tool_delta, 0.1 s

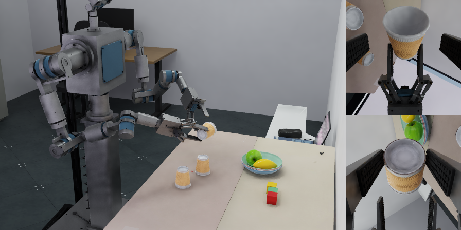R 130 703 1681, 88 36 30, -44 86 25, 55. L 133 684 1760, 30 40 -87, 44 -86 -25, 87. Camera 906, 0 34 94, 100 0 0

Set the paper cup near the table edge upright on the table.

R504502500500500500498 L500501528500500500499
